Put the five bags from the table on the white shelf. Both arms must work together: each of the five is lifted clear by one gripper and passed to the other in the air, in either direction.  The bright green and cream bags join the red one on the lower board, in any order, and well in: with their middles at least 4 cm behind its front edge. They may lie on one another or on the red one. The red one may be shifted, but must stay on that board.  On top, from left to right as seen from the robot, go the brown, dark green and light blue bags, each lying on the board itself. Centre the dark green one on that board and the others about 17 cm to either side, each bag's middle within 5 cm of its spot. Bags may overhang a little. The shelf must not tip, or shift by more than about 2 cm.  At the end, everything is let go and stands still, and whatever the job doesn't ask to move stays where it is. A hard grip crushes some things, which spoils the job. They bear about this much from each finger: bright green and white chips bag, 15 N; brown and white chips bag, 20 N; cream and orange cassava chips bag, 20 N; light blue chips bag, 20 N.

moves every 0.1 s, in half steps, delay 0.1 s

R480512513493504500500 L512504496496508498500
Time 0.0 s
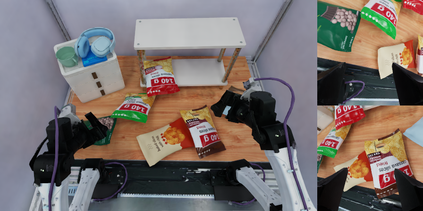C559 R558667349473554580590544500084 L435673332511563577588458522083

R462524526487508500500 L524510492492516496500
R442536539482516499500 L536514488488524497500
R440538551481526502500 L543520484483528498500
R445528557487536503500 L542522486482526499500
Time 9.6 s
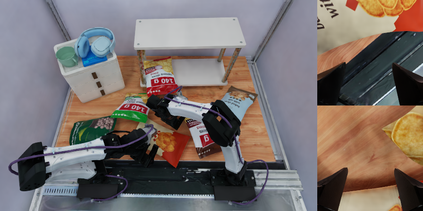C559 R510726368524588540579506439084 L481721319549585521574473438083

R511336489515498529500 L491424502488488504500
R512342483520498535500 L492426506478482501500
R509350483523498543500 L508428524471474495500
R510362480525498546500 L525434536463468488500
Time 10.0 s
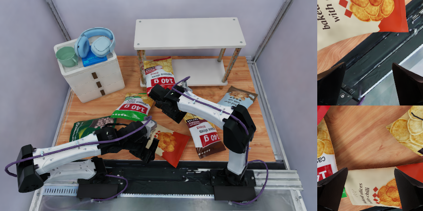C559 R510703367513586549577522441084 L483706321550584521575469442083

R505380481524498545500 L543454543462468484500
R501392484524498545500 L554468541464470480500
R496412491519498538500 L549478531470476480500
R493412490520496540500 L562482538473474475500
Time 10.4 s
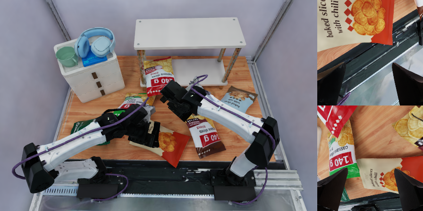C559 R513687364498580560572543445084 L488699329552584517581457461083

R494404489521496544500 L570482549474472469500
R494416489520496540500 L566486547479474473500
R496402488524498545500 L571490554480472470500
R496394488526498548500 L578490556477470467500
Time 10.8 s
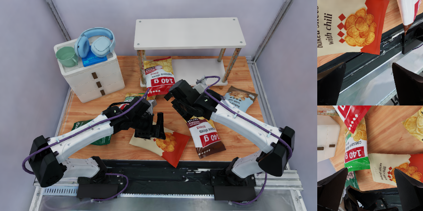C559 R513677363486573567566557451084 L495699335557581515582447477083

R494414489520498540500 L565490549483474471500
R495404486523496543500 L570496555478472469500
R493396485525496546500 L573500555479470466500
R493414485520496540500 L564500547483476471500
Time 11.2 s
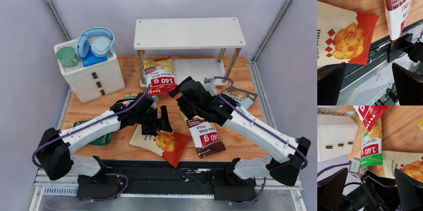C559 R515667361476563574556571457084 L503700341562577515578438493083

R495402481524496545500 L566510550480472470500
R495392481528496547500 L566516550477470470500
R494410482523496540500 L557516545481474472500
R496396478526494543500 L557532545478472471500
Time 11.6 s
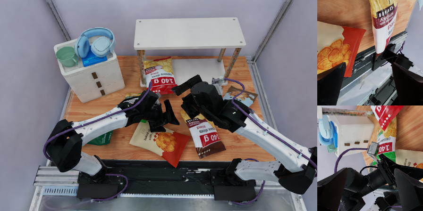C559 R516657359468551580544582465084 L512702348568571517571430509083

R499388478527496545500 L558538543477470470500
R500402480523496540500 L551538537479474473500
R501398479524496542500 L542540528480478477500
R504404482522496539500 L533530520485482481500
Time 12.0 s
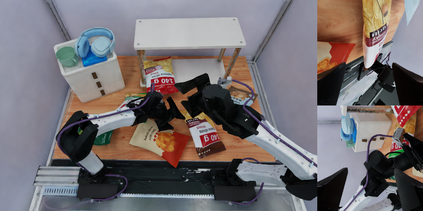C559 R517646356461538584532591474084 L520708355573565520561425524083

R505410484521498537500 L529522515490484480500
R505414484520498533500 L523524510491486484500
R503428485516496528500 L512526506491490489500
R505436486514496525500 L506522501494492495500
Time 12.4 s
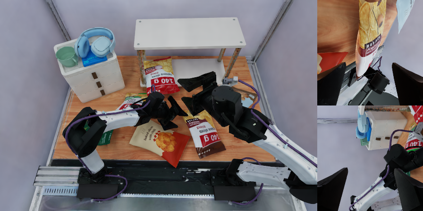C559 R517638355457527586521596481084 L524709358576561523553421531083

R503442488513496523500 L500518497495496496500
R505444486511496521500 L496520495
R505446486511496521500 L495522494
R503446485511496521500 L495522494
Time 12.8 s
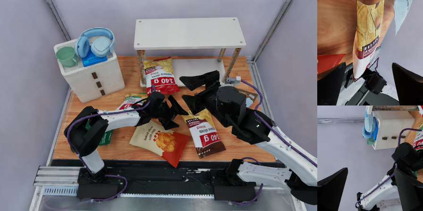C559 R518634354456522587516597484084 L525709359577559524551420533083

R503446485511496521500 L494522492
R503446485511496521500 L496524491
R503452488511496517500 L494524492
R503458488509496516500 L494524492
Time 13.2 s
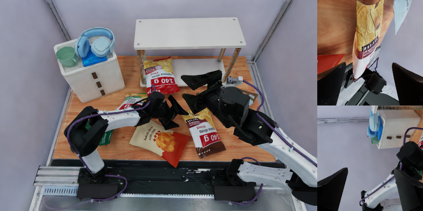C559 R518631353455518587512598486084 L525709359577559524551420533083

R501464489508496514500 L494524492
R501464489508496514500 L494524492
R503466490508496514500 L494524492
R503466490508496514500 L494524492
R503466490507496512500 L494524492
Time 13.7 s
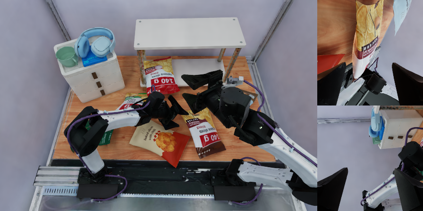C559 R518631353455517588511598487084 L525709359577559524551420533083

R501466489507496512500 L494522492
R501466489507496512500 L498514494
R503466490507496512500 L500504497
R503466490507496512500
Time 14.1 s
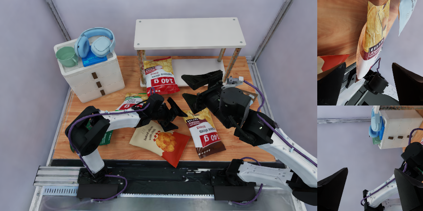C559 R518631353455517588511598487084 L524712358576560524551421535083

R501466492507496512500
R501466492507496512500
R503466490507496512500
R503464490507496512500
R503464490507496512500
R501466492507496512500
R503466490507496512500
R503464490507496512500
R501466492507496512500
R503464490507496512500
R501466492507496512500
R503464490507496512500
R503464490507496512500
R503464490507496512500
R507464480512496519500 L515502503
R514466469518496524500 L528504507
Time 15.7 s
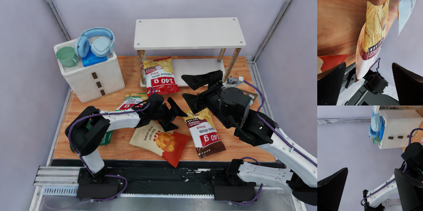C559 R518631353455517588511599487084 L525712358577560524551421535083

R523462457524496535500 L548514514
R529456455528496539500 L564514524504500499500
R518440474526498541500 L576506537509498496500
R505430494523500540500 L578504543511496494500
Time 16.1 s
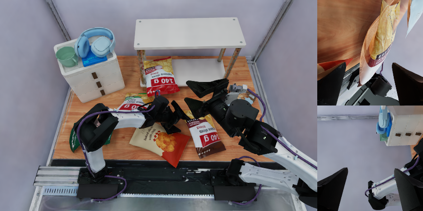C559 R521631348452507588503600493084 L528718356575563519554424536083

R497436502517500529500 L570504545510494493500
R492458503511498521500 L563504543508492494500
R494474499507498512500 L554500541508492494500
R498480497504496509500 L552494538510494493500
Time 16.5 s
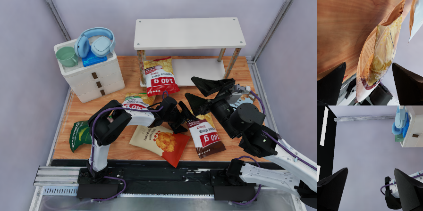C559 R522624347453492588489599503084 L538724359576562519554424536083

R499482496503496508500 L544496534509494496500
R496484495503496508500 L536498530508494497500
R496484495505496506500 L527494525506494498500
R496484495505496506500 L518490524506494501500
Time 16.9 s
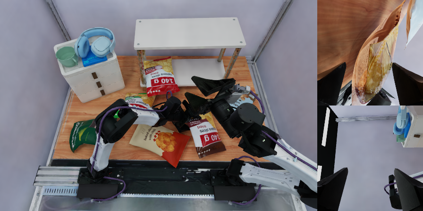C559 R522623347454492588488599503084 L544726362577560521552422535083

R496486495504496505500 L513488520506496501500
R496488495504496505500 L512488519506496501500
R496490495504496505500 L510488520506496501494
R496490495504496505500 L510488520506496501494
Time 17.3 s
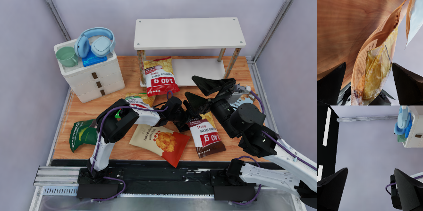C559 R522623347454491588487599503084 L544726362577560521552422535083

R496490495502496503500 L510488520506496501487
R496490495502496503500 L509490518504496502487
R496488495504496505500 L508492517504496502487
R496488495502496503500 L505496514504496502487
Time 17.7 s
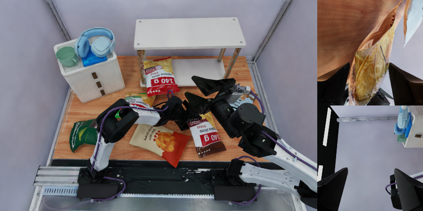C559 R522623347454491588487599503084 L545725363577560522551421534069

R496488495504496505500 L504496512503496500487
R496488495502496503500 L504494512503496500487
R498488494504496505500 L504494512503498500487
R498488494504496505500 L504494512503498500494
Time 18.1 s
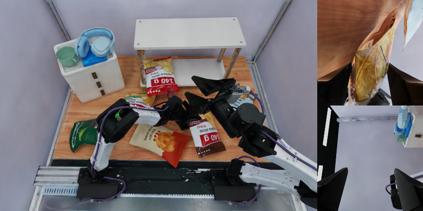C559 R522623347454491588487599503084 L545725363577560522551421535063

R496488495504496505500 L504494512504498502494
R496488495502496503500 L503496513504496502494
R496488495502496503500 L504496515504496502504
R498488494504496505500 L504494512
R496488495504496505500 L504494512
R496488495502496503500 L493478510
R496488495502496503500 L482462509
R496488495502496503500 L475434507
R496488495502496503500 L466406506
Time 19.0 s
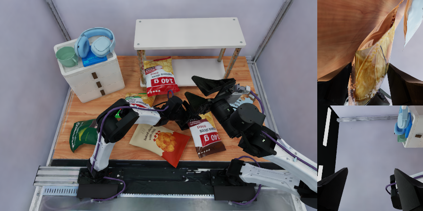C559 R522623347454491588487599503084 L545725363577560522552422535063

R498488494504496505500 L472406503
R499488496504496505500 L482384509506498495500
R499488496 L491376514507498492500
R499490496 L495386516507498492500
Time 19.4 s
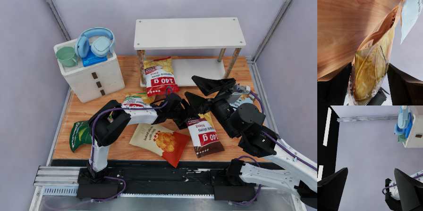C559 R522622347454491588487599504084 L541718360574564520555425536063

R499492496 L492368526513498480500
R499492496 L484354532518498468500
R499492496 L478350537520498464500
R499492496 L467348533522502463500
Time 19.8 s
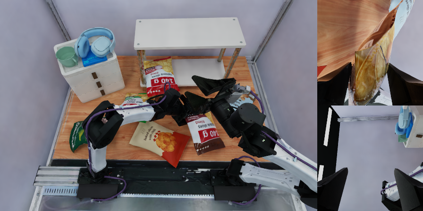C559 R522622347454490588486599504084 L540708363575562523552423536063

R499492496 L461354525522506463500
R499494496 L452364516523508465500
R499492496 L445370517524508469500
R499492496 L440372513525510473500
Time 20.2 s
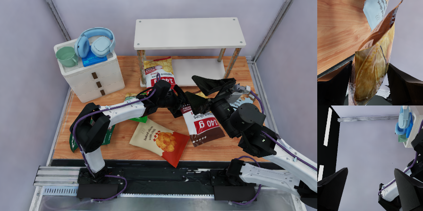C559 R522622347454490588486599504084 L534694368581551527543415532063

R499494496 L437372513525510476500
R499492496 L452398504521510481500
R499494496 L447410500517510487500
R499492496 L442414499516510491500
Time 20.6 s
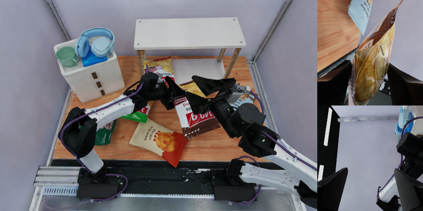C559 R522622347454490588486599504084 L526682372585542531536410524063

R499494496 L428408502515510493500
R500494497 L441412502516508491500
R499494496 L443400501518508491500
R499494496 L442392499518510491500
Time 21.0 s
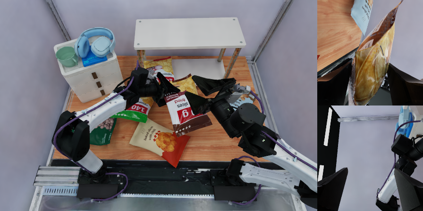C559 R522622347454490588486599504084 L516678375585543531537410524063

R499494496 L430386503517508492500
R499494496 L441396502517508492500
R499494496 L439398499515506493500
R499494496 L438404495512508496500
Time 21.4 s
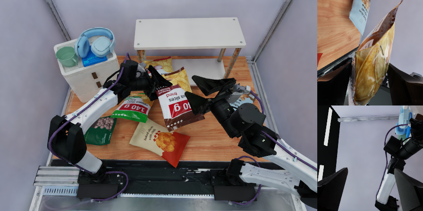C559 R522622347454490588486599504084 L507671379584543533538410521063

R499494496 L428400498508506497500
R499494496 L441410495509506496500
R499494496 L443408498506504495500
R499494496 L448410497502504493500
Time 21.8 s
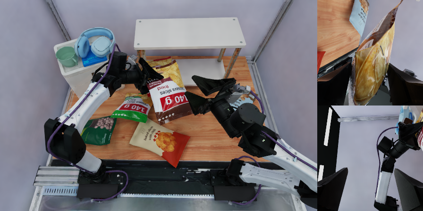C559 R522622347454490588486599504084 L499664382583544534539410522063

R499494496 L441402505500502493500
R499494496 L443400524497498492500
R500494497 L451412535491494492500
R499494496 L466426534486496491500
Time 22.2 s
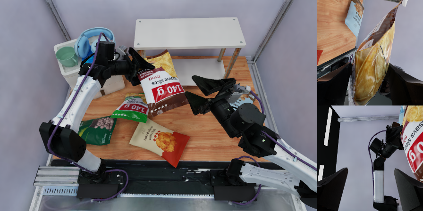C559 R522622347454490588486599504084 L490651387582543538537410522063

R499494496 L482426532485494487500
R498494497 L496416531484492482500
R500494497 L505410529487492480500
R499494496 L517402519491492474500
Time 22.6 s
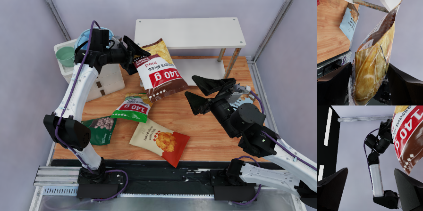C559 R522622347454490588486599504084 L487643396581543540533410529063

R496494495 L523404510493492475500
R496494495 L526410501493494475500
R499494496 L524412502497496477500
R499494496 L519430498501496482500
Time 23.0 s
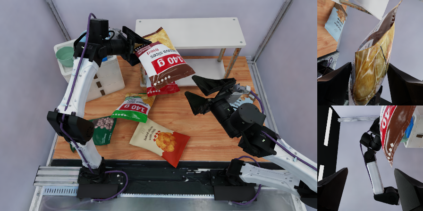C559 R522622347454490588486599504084 L490633400582538543523409535063

R500494497 L515438496503496485500
R499494496 L511444494505498486500
R499494496 L511440494507498487500
R498494497 L509438496510498487500
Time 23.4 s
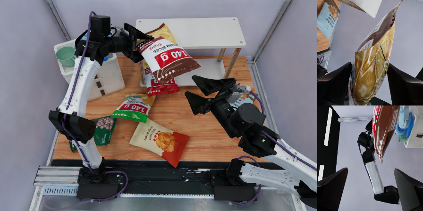C559 R522622347454490588486599504084 L493629400583535543518410538063

R499494496 L509440496510498487500
R499494496 L509442496510498487500
R499494496 L509442496509498488500
R499494496 L508444497510498490500
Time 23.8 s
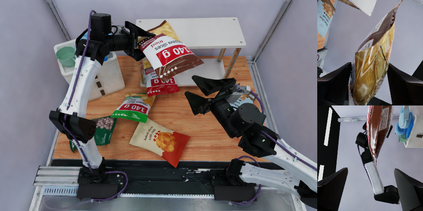C559 R522622347454490588486599504084 L494626399584533543515409539063

R498494497 L503448498511498491500
R499494496 L499458496510498493500
R500494497 L499464496510498493500
R499494496 L498464494510498493500
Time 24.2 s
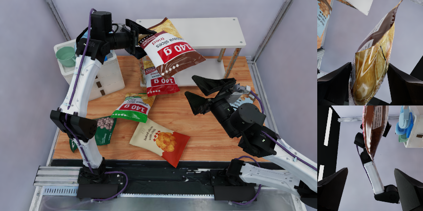C559 R522622347454490588486599504084 L495624400585531543514409539063

R498494497 L498464494511498494500
R496494495 L498466494509498496500
R499494496 L498468494509498496500
R498494497 L497468492509500496500
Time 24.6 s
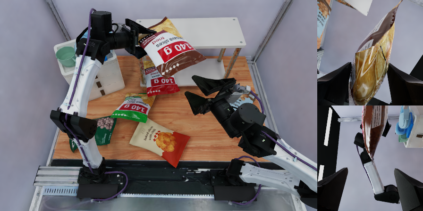C559 R522622347454490588486599504084 L495624400584531544513409539063

R498494497 L497466492509500496500
R499494496 L497466492509500496500
R498494497 L497466492509500496500
R500494497 L498466491509500496500
R499494496 L497466492509500496500
R496494495 L497470492509500496500
R496494495 L498474494506500495500
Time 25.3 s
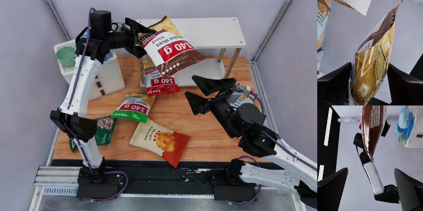C559 R522622347454490588486599504084 L495623400584530545513408537063

R500494497 L498476494506500495500
R499494496 L498476494506500495500
R499494496 L498476494506500495500
R498494497 L498476494506500495500
R499494496 L498476494506500495500
R499494496 L498478494508500497500
R498494497 L500480493506500498500
